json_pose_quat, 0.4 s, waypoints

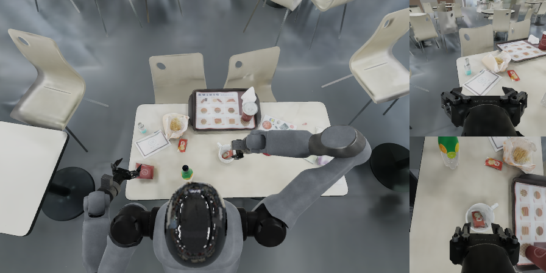R 372 -160 132, 16 26 -95, 98 5 18, 53. L 300 347 174, 78 -22 -59, -28 -96 -1, 102. Camera -18 -14 1363, 36 0 -93, 1 -100 1
{"right": {"position": [0.372, -0.160, 0.132], "rotation": [0.029, -0.671, -0.724, -0.154], "gripper": 0.053}, "left": {"position": [0.300, 0.347, 0.174], "rotation": [0.058, 0.883, -0.126, 0.448], "gripper": 0.102}}

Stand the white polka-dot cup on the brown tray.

{"right": {"position": [0.357, -0.172, 0.129], "rotation": [0.108, -0.789, -0.560, -0.228], "gripper": 0.052}}
